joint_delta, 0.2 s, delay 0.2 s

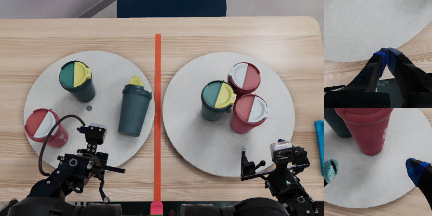R joints -44 41 8 94 33 13 8, 219 -267 116, 84 19 -50, 21 -98 -1, 90. L joints 10 -43 32 115 -34 30 62, 180 155 77, 26 -5 -96, -18 -98 0, 0. Camera 16 -22 964, 34 2 -94, 2 -100 -1

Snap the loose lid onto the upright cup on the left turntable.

R500500500500500500500501 L351457443501420454692500
